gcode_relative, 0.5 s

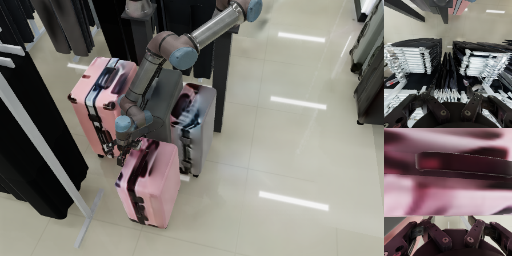R -710 154 491, -11 11 -99, -99 1 11, 88. L 376 319 1382, 48 2 -87, -3 100 1, 88. Camera -1523 -431 1997, 59 15 -80, 23 -97 -1

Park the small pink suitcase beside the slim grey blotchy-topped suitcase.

T1 G91 G1 X-36.3 Y-91.1 Z-0.3 A-1.4 B-1.1 C8.3 S87.6
T2 G91 G1 X0.0 Y0.0 Z0.0 A0.0 B0.0 C0.0 S87.6
